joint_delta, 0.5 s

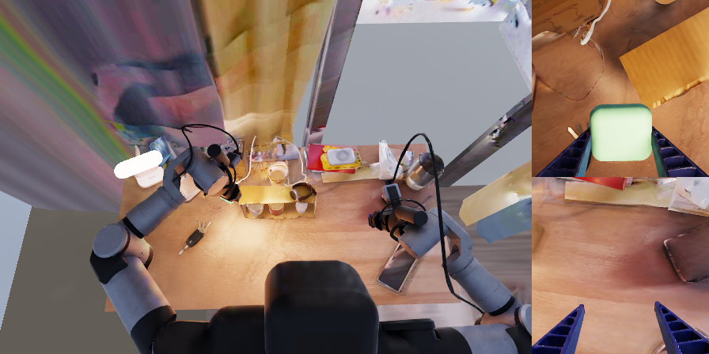R joints -9 -70 8 -127 -54 70 -59, 375 -319 178, 49 9 -87, 18 -98 0, 65. L joints -67 54 -51 -89 76 83 71, 447 170 187, 15 -15 -98, -47 -88 6, 53. Camera 67 40 1239, 39 1 -92, -2 -100 -2

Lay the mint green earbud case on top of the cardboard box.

R500500500500500500500499 L424330460654451527346459
